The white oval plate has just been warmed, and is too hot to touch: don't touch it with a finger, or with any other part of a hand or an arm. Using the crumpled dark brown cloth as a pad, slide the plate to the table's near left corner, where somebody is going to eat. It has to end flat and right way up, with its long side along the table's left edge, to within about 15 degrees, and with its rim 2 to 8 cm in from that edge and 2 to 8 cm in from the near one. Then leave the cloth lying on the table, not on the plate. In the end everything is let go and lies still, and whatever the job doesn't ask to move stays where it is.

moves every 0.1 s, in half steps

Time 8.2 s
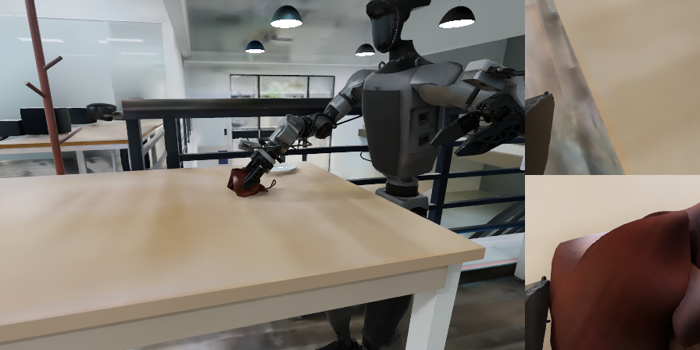C514 R483552443431571490487502599079e542517485 L566516360417554512511495599080e631505388

R501506504502500500495 L501494496
R501506504502500500490 L500494498
R501508504502500500490 L500494498e506486501
R501506504502500500490 L500494498e506486501
R501506504504500499490 L500494500
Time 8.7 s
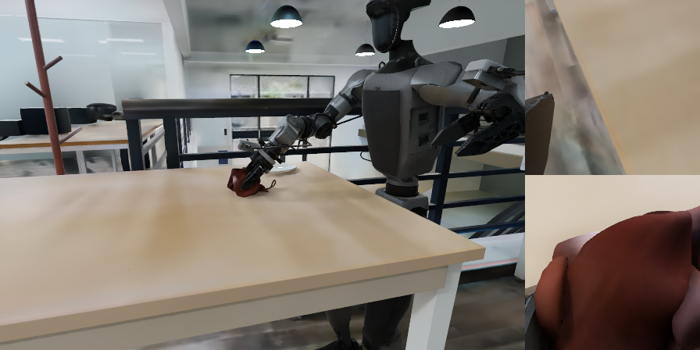C514 R483553444430571490487502599072e542517485 L566516360417555512511495599080e632503388

R502504502502500500490 L500494498
R502504502502500500495 L500496498
R502504500502498500495
R502502500500500500495
R502502500500500500505
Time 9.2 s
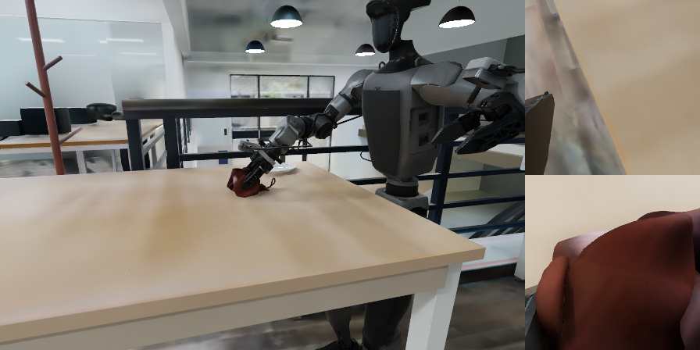C514 R483553444430571490487501599071e542517485 L566515360417554512511495599080e632503388

hold
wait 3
R502490502
R503478506
R503468508
R497458508
